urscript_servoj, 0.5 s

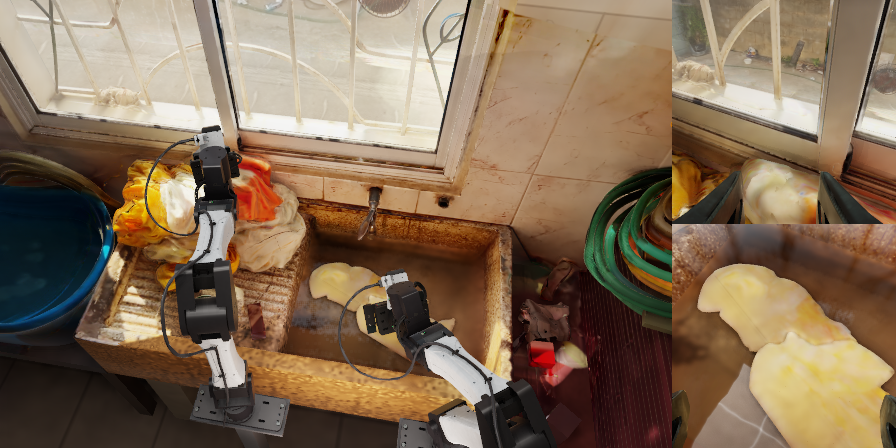R joints 35 62 27 -7 8 7, 267 -67 276, 68 32 -66, 43 -90 1, 97. L joints 15 96 72 11 -11 -1, 502 395 469, 88 44 -20, 44 -90 -2, 37. Camera -338 -43 1414, 58 10 -81, 16 -99 0
servoj([0.6194, 1.0859, 0.4767, -0.1207, 0.1347, 0.1144]) # right
rq_move(2) # right
servoj([0.2609, 1.6682, 1.2647, 0.1955, -0.2000, -0.0228]) # left
rq_move(160) # left

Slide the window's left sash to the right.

rq_move(0) # right
servoj([0.1725, 1.9316, 1.4724, 0.4006, -0.3160, -0.0159]) # left
rq_move(164) # left
